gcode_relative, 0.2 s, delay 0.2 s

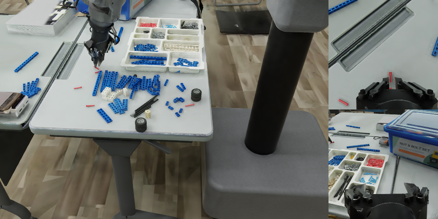R 290 -334 122, 78 19 -60, 23 -97 -1, 88. L 608 59 16, 25 -23 -94, -67 -74 1, 12. Camera 326 934 568, 5 -77 -64, -100 -7 0

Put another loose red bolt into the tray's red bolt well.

T2 G91 G1 X0.2 Y-0.1 Z-2.9 A0.0 B0.0 C0.0 S12.3
